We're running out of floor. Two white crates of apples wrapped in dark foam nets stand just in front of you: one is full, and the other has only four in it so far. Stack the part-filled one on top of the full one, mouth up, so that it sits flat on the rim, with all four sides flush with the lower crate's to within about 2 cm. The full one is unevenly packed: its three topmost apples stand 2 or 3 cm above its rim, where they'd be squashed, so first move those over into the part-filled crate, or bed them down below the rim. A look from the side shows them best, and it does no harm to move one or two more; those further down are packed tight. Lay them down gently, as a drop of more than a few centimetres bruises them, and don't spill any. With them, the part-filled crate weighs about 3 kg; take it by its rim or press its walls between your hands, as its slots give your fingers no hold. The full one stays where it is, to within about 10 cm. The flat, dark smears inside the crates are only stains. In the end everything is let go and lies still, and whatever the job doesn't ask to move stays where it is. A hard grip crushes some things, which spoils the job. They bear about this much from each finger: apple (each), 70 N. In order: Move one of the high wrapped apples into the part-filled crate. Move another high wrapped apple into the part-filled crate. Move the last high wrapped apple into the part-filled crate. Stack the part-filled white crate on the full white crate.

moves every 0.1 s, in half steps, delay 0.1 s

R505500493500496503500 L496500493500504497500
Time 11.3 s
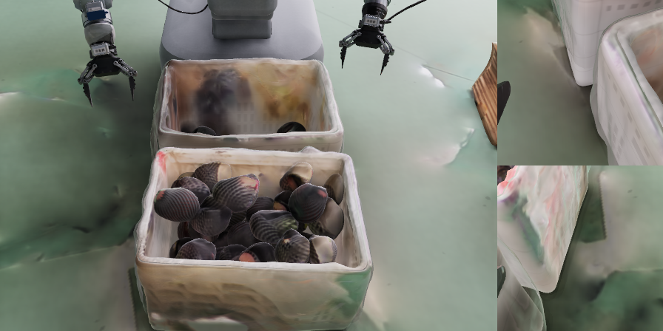C544 R417700507522559422403502474101e381648652 L575694533477556420404498527102e572655682

R509498486502492506500 L494500487500508494500
R520496474505482512500e433448436 L486500469498516489500e568494478
R529494464503474516500e414424408 L480502459497522484500e590492464
R536496450504464523500 L473502444497530479500
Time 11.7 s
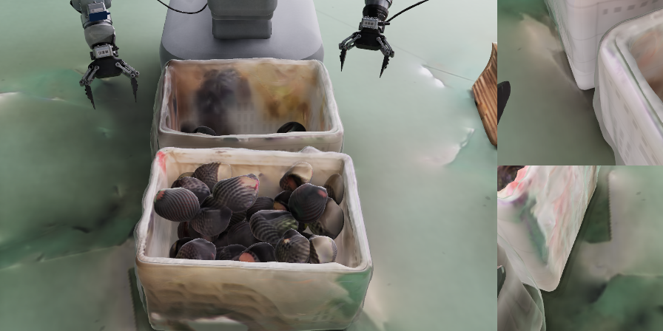C544 R420700503525561425406497465101e373642643 L573694529474556422406505534102e581655678

R544498441510458526500 L471504433496536474500
R543492431509456529500e446408335 L465502424495542473500
R542490429508456530500e481470357 L464504422496542471500
R540492428508454533500e510524369 L467502420495542470500
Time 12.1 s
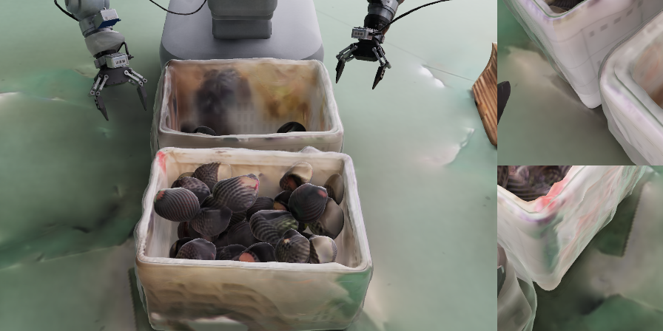C544 R429699492534571438423483439101e361628615 L567694515465560428422523558102e604653660

R549488420506450532500e521516354 L466502421495542470500e609450363
R553484414506448532500e528490340 L469506421496542469500e596436355
R548486413509450535500e541490337 L471508422496542469500
R548486413509450535500e558492341 L473510420496540469500
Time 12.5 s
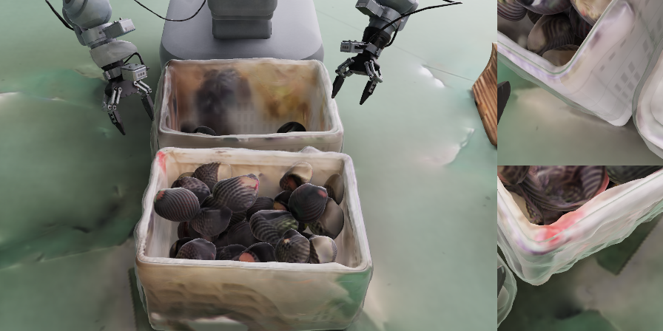C544 R438698479536581455453474416101e365630589 L559695500458566438450540577102e624645632

R548486415507454529500 L474510419495540467500
R541492422507458529500 L472510419495542470500
R542494423507458529500 L469508416493540471500
R542498429508458527500 L470510414495540470500
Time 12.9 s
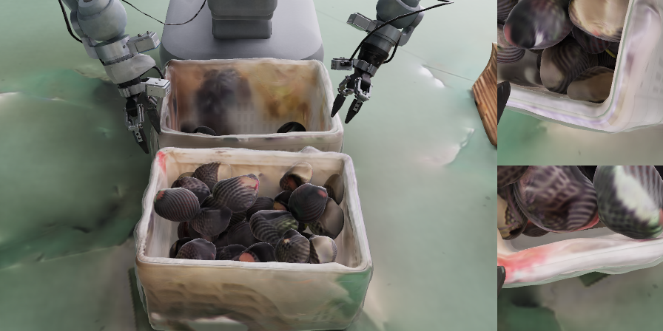C544 R449696463530591472492473404101e379627560 L554698484457575449487550585102e626645604

R533506434508460527500 L472510416496540471500
R522512446507470523500 L473512415496538471500
R516516457506476519500 L475516416495538470500
R506516473503486513500e544472465 L474522425496538471500
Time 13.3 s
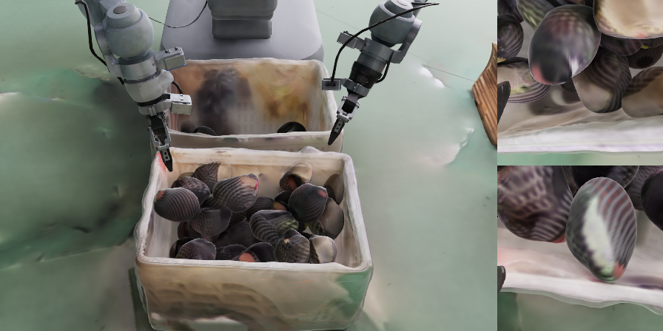C544 R456697452520597484524479405101e396622541 L547701468461582459525552582102e616650580

R502516485501492507500e523474480 L479528433498534473500
R492510491 L484530448497526479500
R497504497 L486530462498520483500
L493528477501512489500e482484468
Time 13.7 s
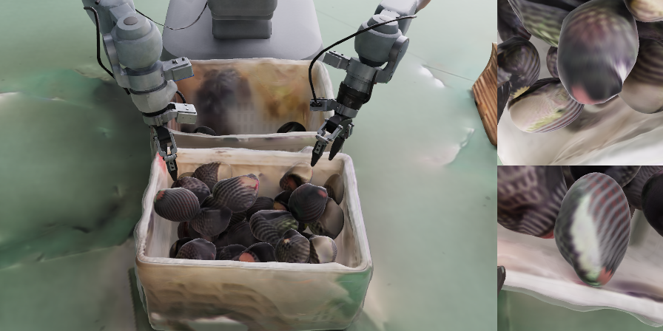C544 R457700449516598486530481407101e402618537 L543706456467588465552548571102e606649564

L494520487500508494500e493484480
Re500482497 L502512493
Re499482498 L500504497
R494498500
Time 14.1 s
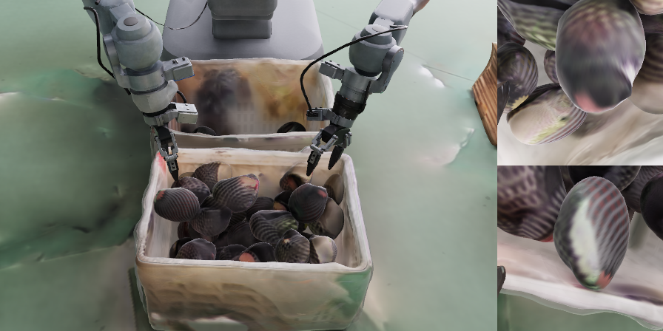C544 R457700449516598486530481407101e402617537 L542710454469589467558546568102e604647560

hold
hold
hold
hold
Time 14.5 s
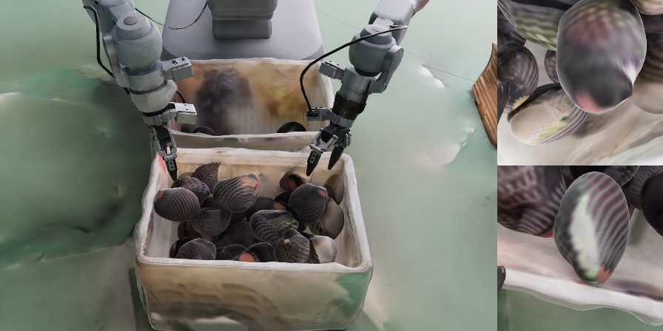C544 R457699449516598486530481407101e401616537 L542710454469589467558546568102e604647560

hold
hold
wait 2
R502512496500500500486 L497510497499498498493
R503524495500500500486 L493520495497498497493
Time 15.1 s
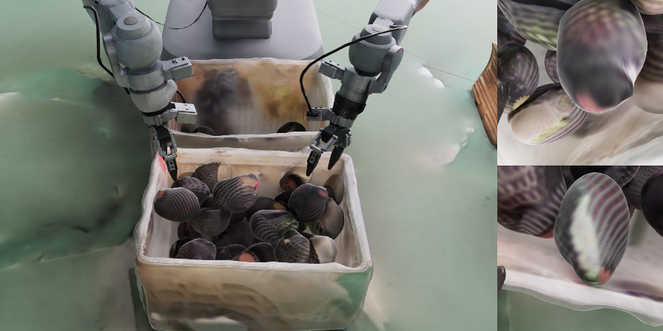C544 R457699449516598485530481407100e402616537 L542710453469589466557546568101e604647560

R506552492500500500490 L483544493496498495494
R506570489 L480562486496496493500
R505578490 L478568487499496496500
R505574490 L481564485
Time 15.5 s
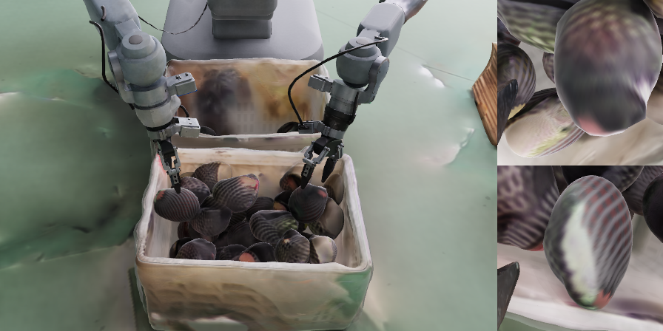C544 R459709446517597485530480407088e405620536 L538718450473589463558546567095e600650559

R503562492 L491554484
R503554495 L491546487
R499536496 L495530491
R499522498 L500520497
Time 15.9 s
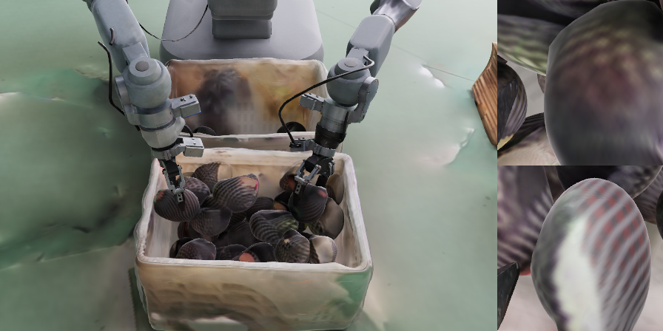C544 R460721445516597485530480407088e410625534 L535728447473589462558546568095e595653557

R499510498501500502460 L502510499499498498460
R500506500501500502460 L501506502499500498460
R498504501500500500460 L497502503500500500460
R502502496499500498460 L496500501501500502460
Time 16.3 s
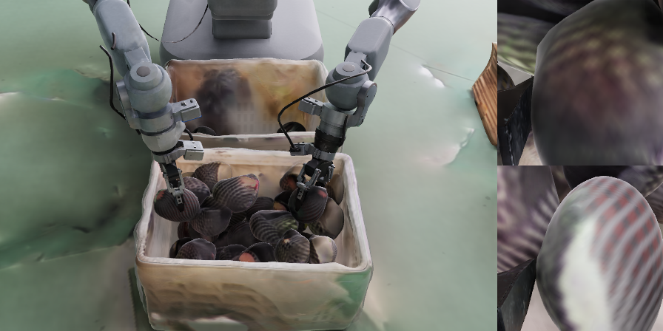C544 R459722445516598486530482406069e411626534 L536730446474589462558546568071e594653556

R502504496499500498460 L496500501501500502460
R502502496499500498460 L496500501501500502460
R502502496 L496500501
R502502496
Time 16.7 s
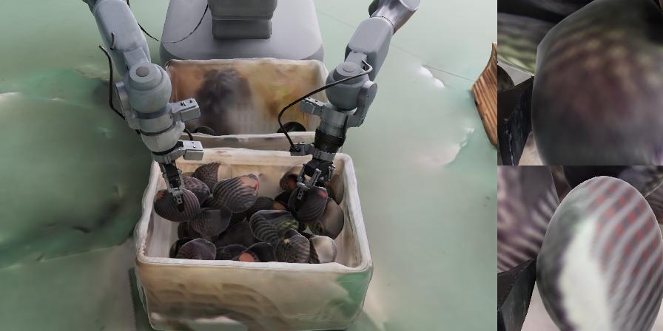C544 R459722445516598486530482406068e411626534 L536730446474589462557546568071e594653556

R502502496
R502502496
R502502496
R502502496
R502496496 L498494501
R502488496 L498488504
R503472495 L500474506
R505454496 L505462506
R507430499 L511448504
R511418509 L520436501
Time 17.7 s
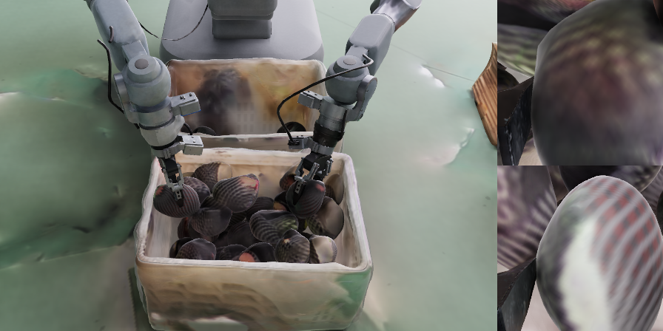C544 R459717446516598486530482406068e409624534 L534725449473589464557545568071e596652557

R521412527496496498490 L520430504
R530414543496492498490 L516428510
R542428572495488497490 L516430515497500497490
R551440589492486497490 L516430518497502497490
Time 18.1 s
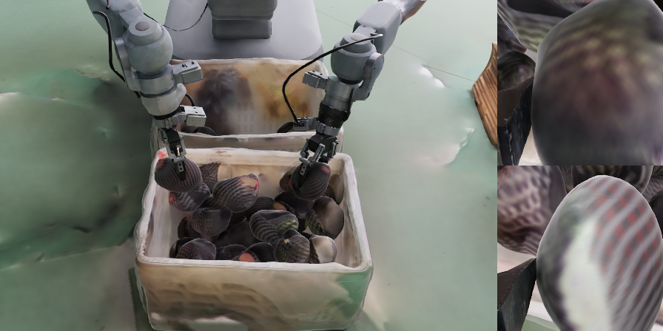C544 R462701452516597485531480407068e401617537 L536713452473589464558545568071e600649558

R558464612492482497490e444478536 L514438525499506498490
R567478622490480498490e451484535 L515446532499508498490
R563492633492480499490 L513458542502510496490
R565496635492478497490 L511468549502514496490e537466515
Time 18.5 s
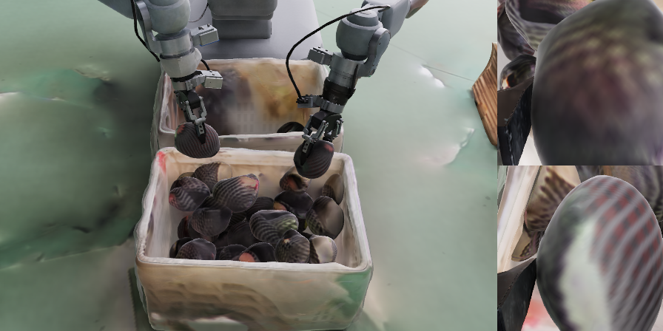C544 R472695474520596481540474412068e390614544 L538703459472590467562543566071e606645560

R560502636492480497490 L508478554502514496490e541464520
R558504633492480497490 L512488559502514493490
R550516634492480497490 L503494564503516495490
R542526630492482497490 L504496565505516496490
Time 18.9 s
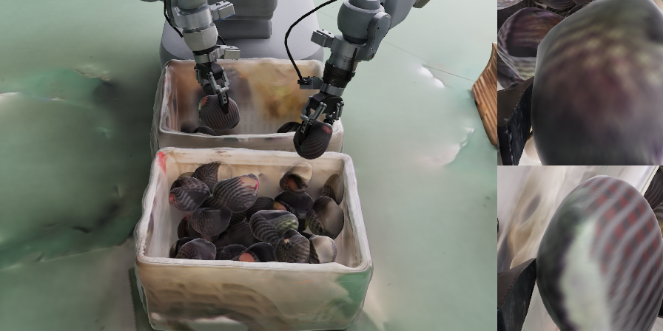C544 R483695499524594477550468419068e384616550 L537700471471592473570540559071e612640564

R533550620496484498490 L507498566505514496490e535468525
R528566605496484498490e496560520 L507496566503514495490e537462524
R522590577496488498490e503574521 L507494563503516495490
R523606560500492497490 L503494564503516495490
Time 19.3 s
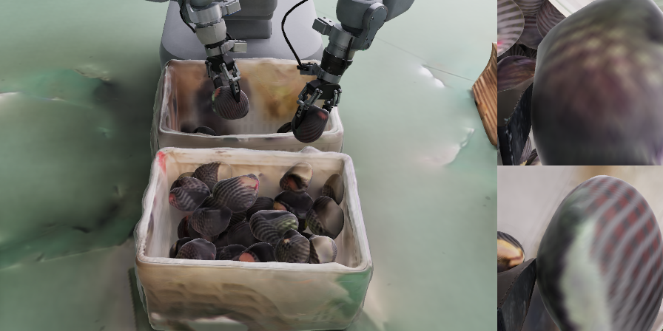C544 R489707520527593475557463427068e383624553 L537700486470593480577536552071e618635569

R518622530 L506496564503514495490
R515634508 L504498568505516496490e527466524
R514638495e531588521 L505498567505516496490e527462522
R515640492e535594528 L507496563503516495490
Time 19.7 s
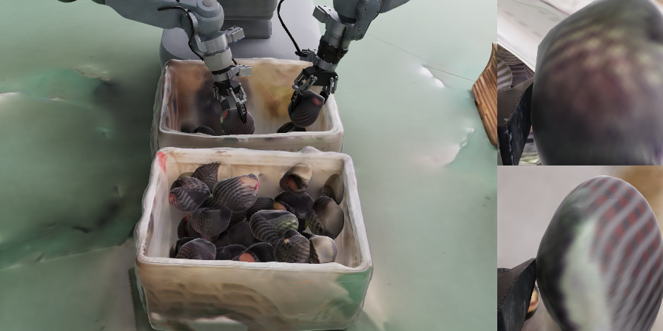C544 R493731525529592475559462429068e387638556 L536699501470595488584532544071e622632573

R515628492 L503496564503516495490
R511616488 L504496565503514495490
R508600488 L503496567505514496490e520470523
R506590492e531556526 L504498568505516496490e518468521
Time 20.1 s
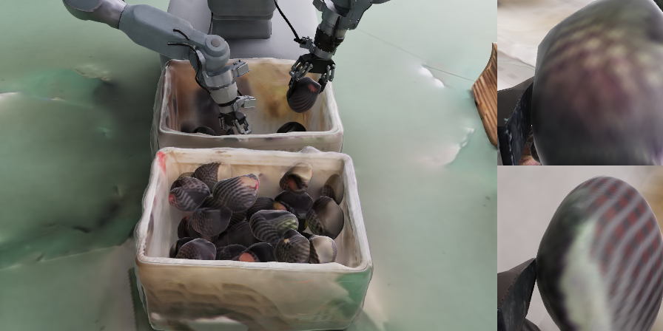C544 R497756524529592476559462428068e394653559 L536699515471596495589529535071e625628577

R506568492e525550529 L506496561502516496490
R507554496 L503498561503514497490
R506538492 L503498553503512497490
R505528493 L504500544502510496490
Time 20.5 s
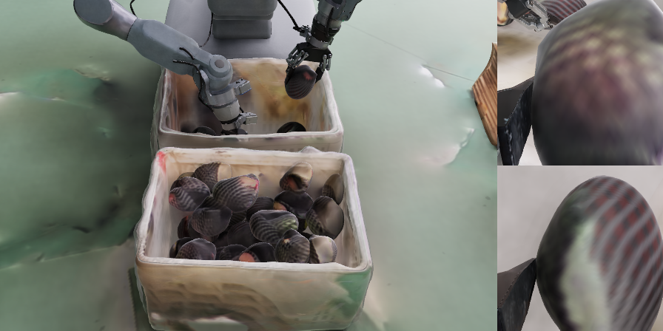C544 R498769523529593476559463428068e399661563 L535699528472596501593526525071e628624580

R503516495 L507500529502506496490e507474505
R505510496e504516517 L506500519e507470502
R506504498499500498522e503516519 L508498501
R504502499499500498522 L506498498
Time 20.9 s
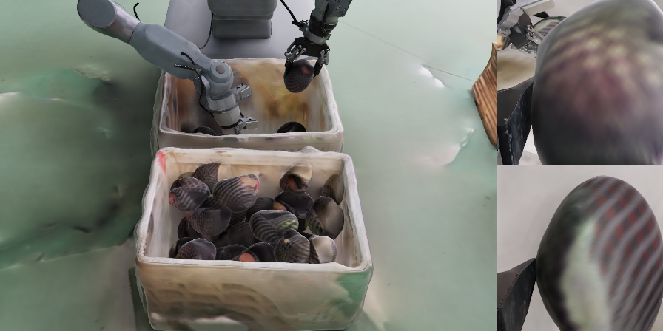C544 R498772522528593476559463428069e400663565 L535699534474596504595525521071e629621581

R505498496499500498519 L506498495
R503500500500500500506 L506498495
L506498495
L506500495
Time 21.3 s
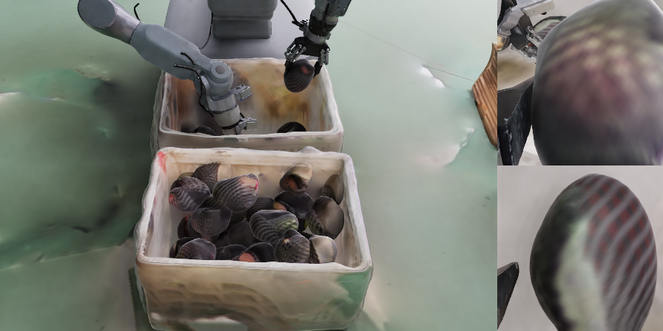C544 R498772522529592475559462428089e400664566 L535699534474596504595524521071e629620581

L505500496
hold
hold
hold
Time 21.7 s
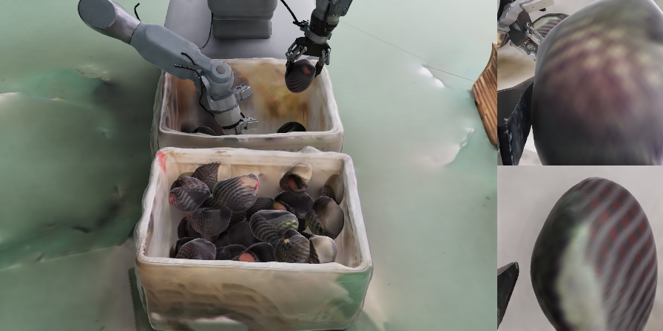C544 R499772522529592475559462428089e400664566 L536699534474597504595524522071e629620582

hold
R497492500
R495486504
R492468507
R489452509
R487426509e462482517 Le502478496
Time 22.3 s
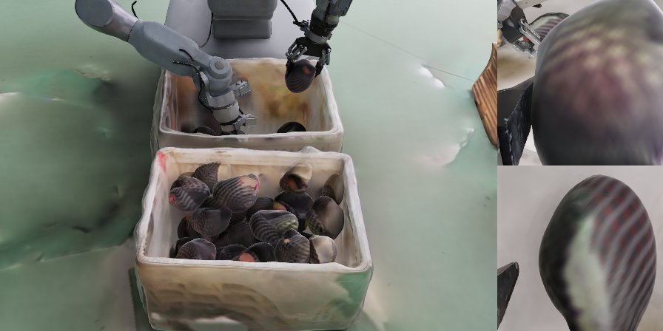C544 R497769524528593476559463428089e398662566 L536699534474597504595524522071e629620582

R485408510e457480521 Le503474495
R488388508500500497512
R488376505500498497512
R490362495497498497508 L498502501
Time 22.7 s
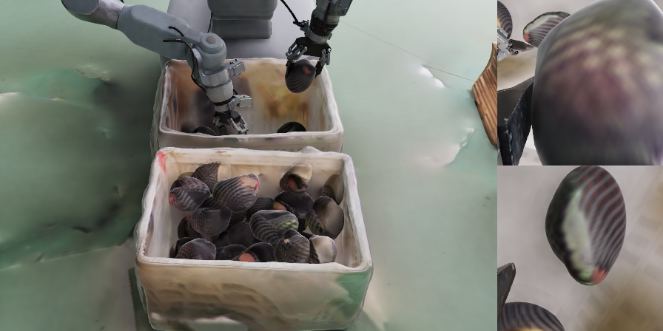C544 R492751526527593476559464428095e390657568 L536698534474597503594524522071e630617581

R488358495e467466508 L498504501
R492356488e474474507 L494520505501504502490e498486491
R493360482 L489536509e496494490
R498372462497496497500 L486562517503506500490
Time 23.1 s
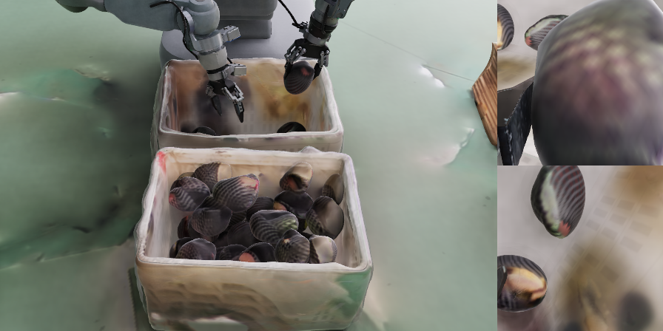C544 R489723524528593477559464428100e384649567 L535701534474596504595525520071e629617580

R503384442 L477582523504510502490
R504408414497498500500 L472608532508512503490
R506430394496496501500 L472622532508514503490
R497458372 L475632532510512502490
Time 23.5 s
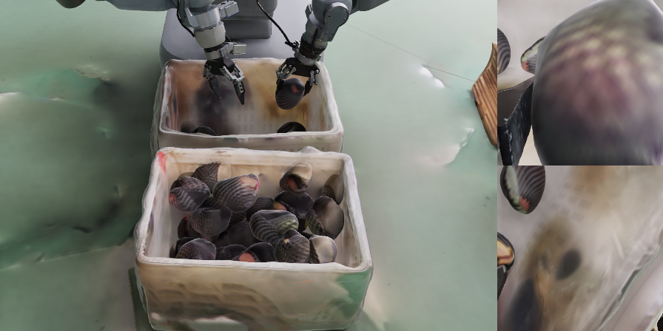C544 R489702512529593477561463430100e386642560 L529719538472596508595527513071e626623576

R494476365 L477634528508510503490e466574482
R484494360500500500500e529464454 L480634523507508502490e464576489
R480504358e529462454 L482632519506506500490
R474522364 L484620512
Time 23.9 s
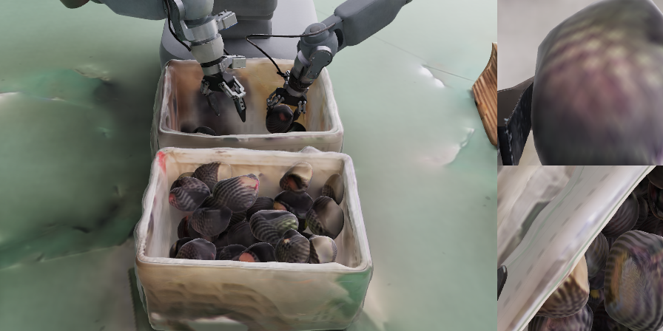C544 R489698486530592477563462432100e392637550 L524745543471595513596529507071e619637573

R483534377500502503500 L491612514
R488538404 L494596511
R491536423 L495584510
R495530451 L497566505
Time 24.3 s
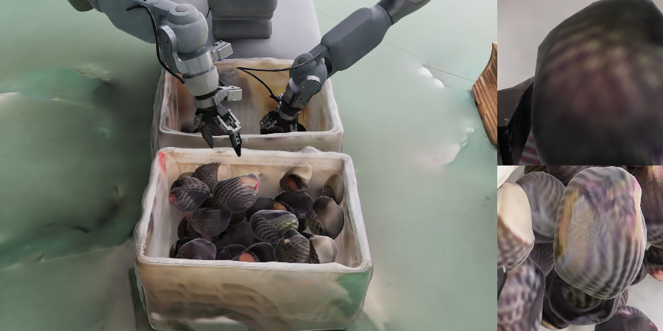C544 R487704463529593476563463432100e400636543 L520766545471595514596529506071e612647570

R498526473e515490487 L498552504
R499514487e503486492 L500538503
R496504495 L501530502
L501520502
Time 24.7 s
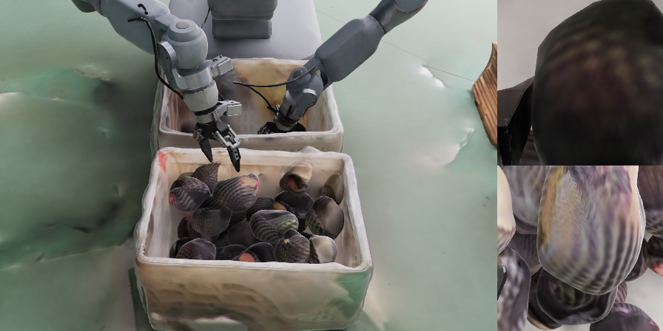C544 R487708458529593476563463431100e403635541 L519775545471595515596528507071e608652570

L503512500
L503506500500502500522
L500504500500502500522
L501502502500502500519
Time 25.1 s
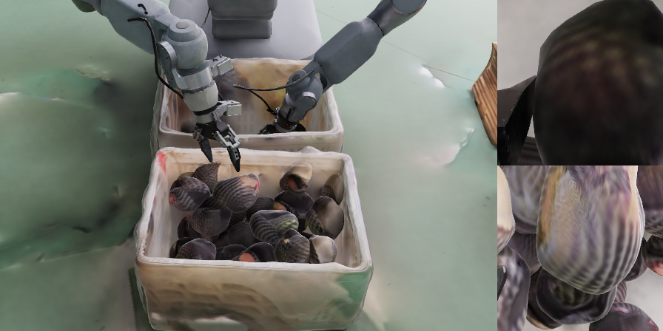C544 R487708458529593476563463432100e403635541 L519777546471595515596528507080e607653570

L503502500500502500506e498490489
L506502500e498490489
L507502499
hold
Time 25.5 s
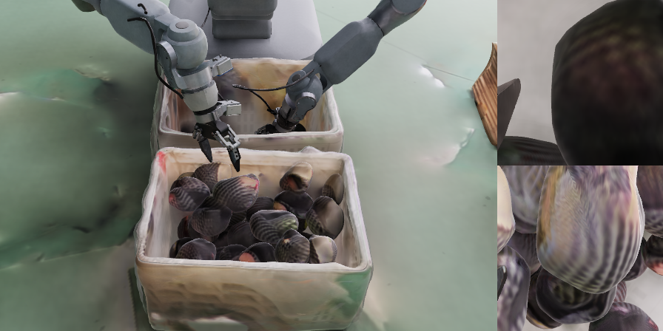C544 R487708458529593476563463432100e403634541 L519777546471594515596529506092e607652569

hold
hold
hold
hold
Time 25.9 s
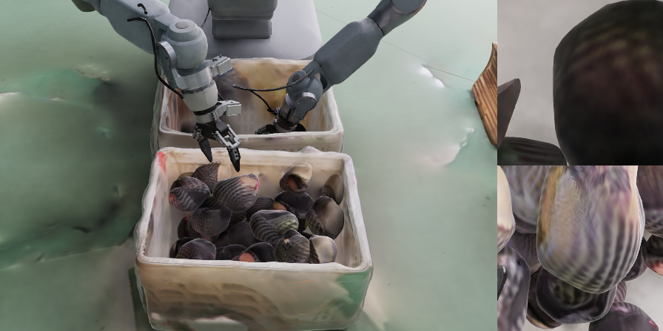C544 R487708458529593476563463432100e403634541 L519778546471594515596528506092e607652568

hold
R503510497 L502490499502500499510
R508520493 L502480499502500499510
R512544489 L503456497500500500507
R515562484501498502500 L503438497
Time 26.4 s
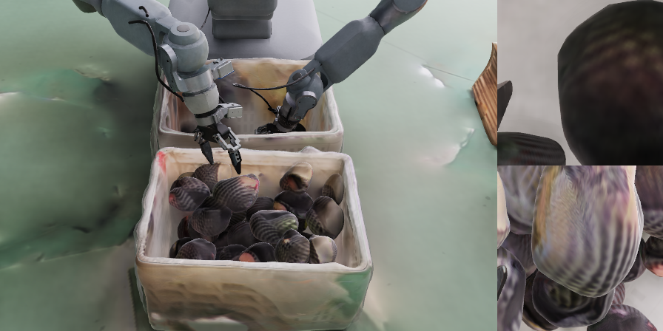C544 R488710457529593476563462432100e405635540 L520775546472595516596527507100e608650568

R514570485 L506414492
R512566484 L510400494
R509558486 L521382490
R509548489 L525372492
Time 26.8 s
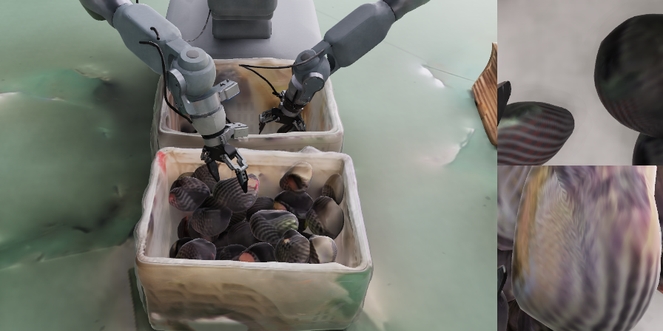C544 R491723454529593476564463433100e411639539 L523758545472595516596527508101e615642570

R505532493 L526366488
R500520497 L526366488
R499510498500500500460 L526372488
R501506502500500500460 L526378488
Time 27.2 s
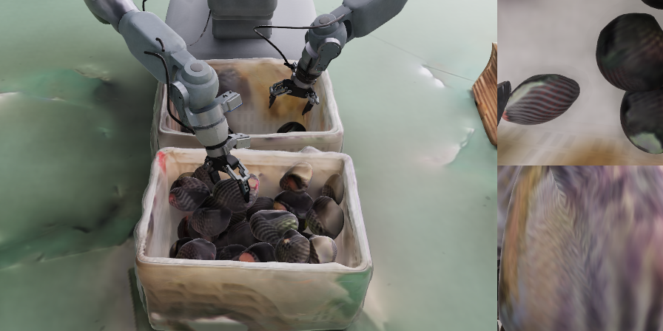C544 R492728452529593476564463432096e415641538 L530731543471594517596528508101e624629575

R503504500500500500460 L519410491e521470527
R503504500500500500460 L513440491e511484519
R503504500500500500460 L504474502
R503504500 L502492499
